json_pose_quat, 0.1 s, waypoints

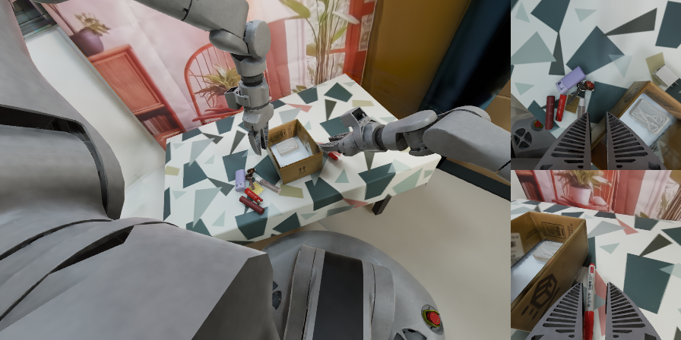R 593 93 44, 45 61 -65, 81 -59 1, 40. L 456 295 133, -9 7 -99, 97 -23 -10, 26. Base. Head 25 54. Camera 29 48 643, 51 36 -78, 32 -92 -22
{"right": {"position": [0.593, 0.093, 0.044], "rotation": [0.186, -0.810, -0.413, -0.372], "gripper": 0.040}, "left": {"position": [0.456, 0.295, 0.133], "rotation": [0.057, -0.784, -0.619, 0.012], "gripper": 0.026}, "base": [0.000, 0.000, 0.000], "head": [0.436, 0.941]}

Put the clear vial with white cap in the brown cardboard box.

{"right": {"position": [0.595, 0.092, 0.046], "rotation": [0.189, -0.811, -0.409, -0.374], "gripper": 0.042}, "left": {"position": [0.455, 0.295, 0.134], "rotation": [0.060, -0.781, -0.622, 0.014], "gripper": 0.027}, "head": [0.436, 0.935]}
